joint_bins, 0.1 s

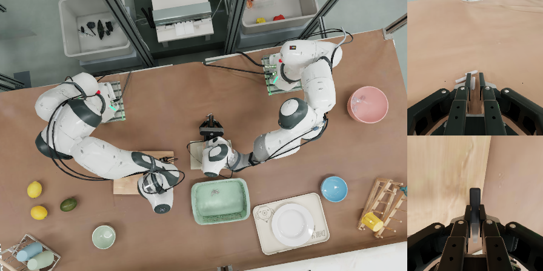R joints 28 26 5 -117 17 112 114, 338 -216 64, -57 0 -82, -82 2 57, 12. L joints -14 63 -44 -98 0 102 135, 152 70 16, -85 18 -50, 21 98 0, 14. Camera 344 -4 1380, -7 1 -100, 18 98 0

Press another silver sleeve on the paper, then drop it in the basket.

128 128 128 128 128 128 128 0 128 128 128 128 128 128 128 39
